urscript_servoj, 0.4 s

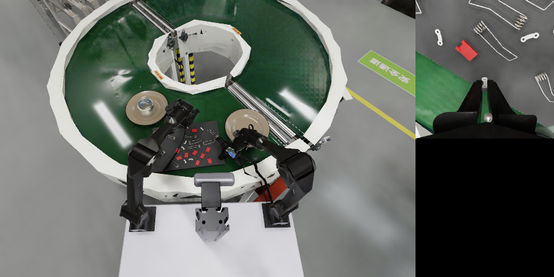R joints 29 99 -56 34 46 50, 255 -67 29, -2 44 -90, 73 62 29, 0. L joints -30 121 -103 11 68 -74, 424 101 60, 23 7 -97, -64 76 -10, 6. Camera -138 11 997, 46 -2 -89, -4 -100 0
servoj([0.5014, 1.7366, -0.9742, 0.6020, 0.8011, 0.8751]) # right
rq_move(255) # right
servoj([-0.5322, 2.1079, -1.8038, 0.1845, 1.1806, -1.2894]) # left
rq_move(239) # left

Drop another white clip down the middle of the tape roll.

servoj([0.5045, 1.7610, -0.9584, 0.6046, 0.7713, 0.8671]) # right
servoj([-0.3389, 2.0867, -1.8964, 0.1658, 1.1780, -0.9586]) # left
rq_move(255) # left
